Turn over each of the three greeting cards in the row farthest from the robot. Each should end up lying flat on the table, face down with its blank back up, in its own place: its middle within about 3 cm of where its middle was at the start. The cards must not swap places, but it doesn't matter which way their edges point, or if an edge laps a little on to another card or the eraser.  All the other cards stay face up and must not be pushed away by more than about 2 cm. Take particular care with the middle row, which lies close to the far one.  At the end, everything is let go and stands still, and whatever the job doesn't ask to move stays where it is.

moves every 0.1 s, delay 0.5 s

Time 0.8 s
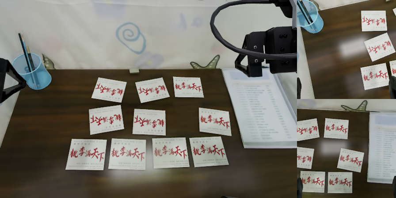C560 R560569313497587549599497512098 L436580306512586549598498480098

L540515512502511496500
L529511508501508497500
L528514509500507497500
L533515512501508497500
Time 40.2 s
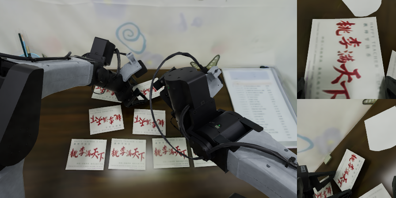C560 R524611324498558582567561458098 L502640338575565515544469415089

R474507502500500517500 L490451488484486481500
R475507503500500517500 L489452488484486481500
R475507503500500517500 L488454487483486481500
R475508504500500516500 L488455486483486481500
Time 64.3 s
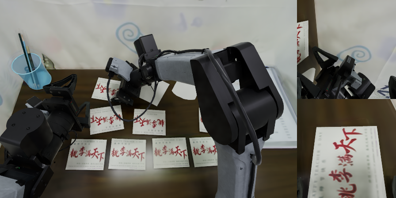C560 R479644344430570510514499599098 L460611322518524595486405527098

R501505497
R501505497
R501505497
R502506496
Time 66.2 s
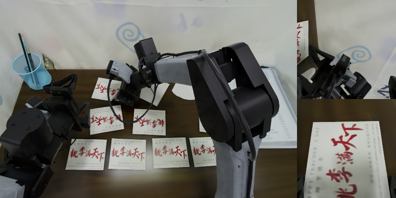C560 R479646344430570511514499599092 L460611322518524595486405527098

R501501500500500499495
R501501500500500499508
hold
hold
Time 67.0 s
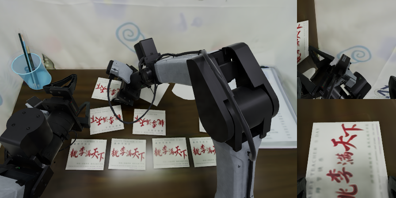C560 R479646344430570511514499599088 L460612322518524595486405527098

R499480502498503504500 L503500500
R499473500492507507500 L505500501
R500467498486511510500 L505499501
R500461497482513512500 L506499503
R501457497480514515500 L506499504
R499453496480514517500 L508499506
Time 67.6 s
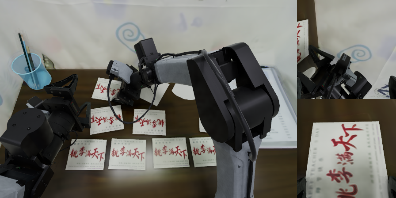C560 R480646343430571510514499599088 L461612322519524595486405527098

R499451495480513518500 L509498509
R500452491479513518500 L509496511501497498500
R501453489479513518500 L510492514502497497500
R503454488479513518500 L510492515502497497500
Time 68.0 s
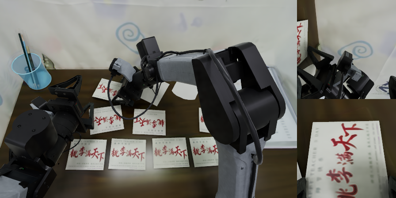C560 R482644341429570506527518595088 L464612322520524595488405527098

R503454489479512518500 L510492515502497497500
R504454490479512518500 L510492515503497497500
R504455489479512518500 L510492515503497498500
R505456488480512518500 L510493516502497498500
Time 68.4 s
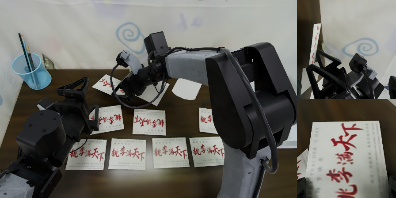C560 R484636339423564505538540583088 L467614322520526594489405529098

R505456488479512518500 L510493516502497498500
R506457487479512517500 L510493516502497497500
R507458486478512517500 L510494516502498497500
R507460485478511517500 L509494515502498497500
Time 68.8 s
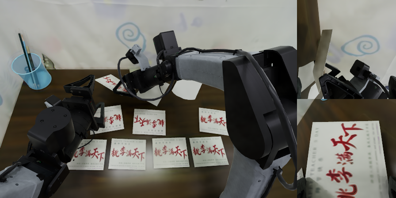C560 R487630335417556504545562565088 L471614324520526594489405528098

R506462485479511517500 L509494515502498497500
R503468488484507514500 L507493512502498497500
R502470487483506513500 L506493512502498497500
R502471488485506513500 L506494512502498497500
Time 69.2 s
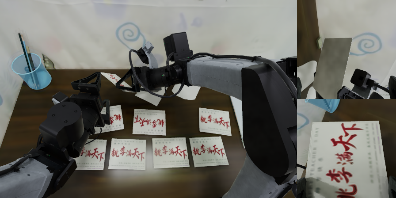C560 R490623332412548507546578543088 L474614327520526595489405528098

R502472488487506512500 L506494512502498497500
R500473488486506512500 L505495511502498498500
R499475488485507512500 L505494511502498498500
R498477489486506512500 L504494510502498498500
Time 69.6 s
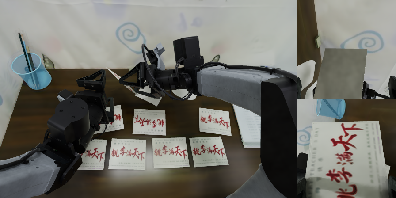C560 R491618329409540510541589521088 L476614329520526595489405528098

R497480488483507512500 L505494510502498497500
R495481489480508513500 L504494510501498497500
R496483490480508512500 L504494510501498497500
R495485491481507511500 L503494509501498498500
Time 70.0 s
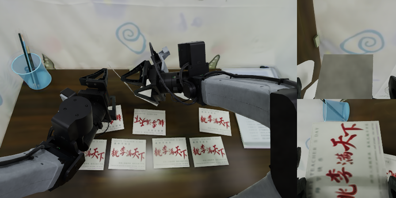C560 R492615327407534514535593505088 L478615330520526595489405528098

R496486494487504508500 L503497508
R496486495493502505500 L502498507
R497485496499500504500 L502497507
R497484496502499503500 L502497507
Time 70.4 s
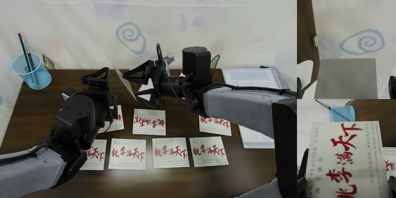C560 R492613325406527519525596486088 L478614331520525595488405527098

R497484496503498503500 L502497507
R497484496504498503500 L501498505
R497487496504498502500 L500499503
R498492496502498502500
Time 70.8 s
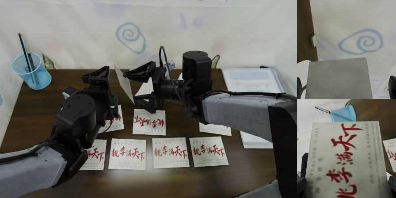C560 R491614324406526521520594472088 L479614332519525595488405527098

R498497497
R499499497
R499500498
hold
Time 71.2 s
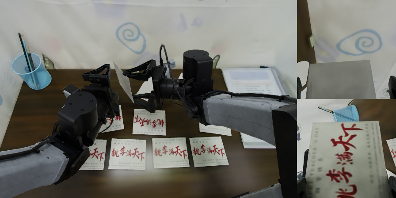C560 R491611324405524522518595474088 L479613333518524595487405527098

hold
hold
hold
hold
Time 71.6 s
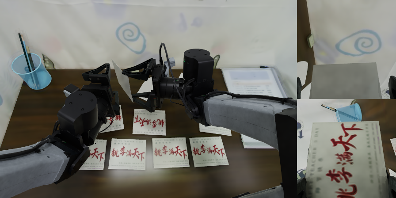C560 R491610324405523521518595475089 L479613333518524595486405527098

L502501501
L504502503
L505502504
L507500504
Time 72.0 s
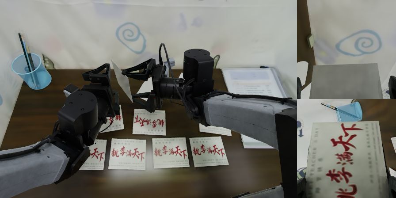C560 R490610323405523520517595475089 L479613333518524595486405527098

L506498503
L506497503
L505498503
L504499502
L504500502
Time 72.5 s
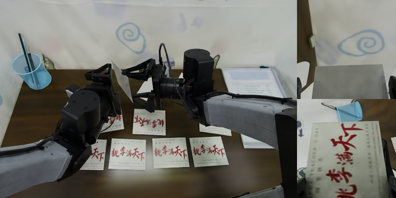C560 R490610323405523520517595475089 L480614335518525595487405528098

L504500502
L504500502
L504500502
L504500502
